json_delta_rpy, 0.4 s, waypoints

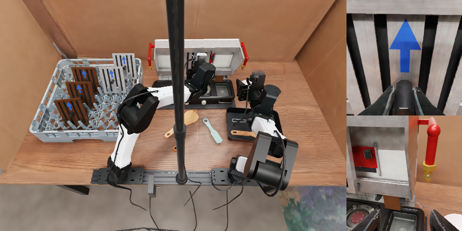R 372 -291 243, 97 19 -15, 19 -98 -1, 42. L 472 -90 234, 97 1 -26, 1 -100 0, 16. Camera -196 12 880, 52 1 -86, 1 -100 -1

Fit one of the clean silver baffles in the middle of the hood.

{"right": {"position": {"x": 0.3, "y": 0.0, "z": 0.8}, "rotation": {"roll": 0.1, "pitch": -0.3, "yaw": -0.4}, "grip": 0.48}, "left": {"position": {"x": 11.3, "y": 4.2, "z": 47.9}, "rotation": {"roll": -2.4, "pitch": -5.3, "yaw": 2.0}, "grip": 0.00}}
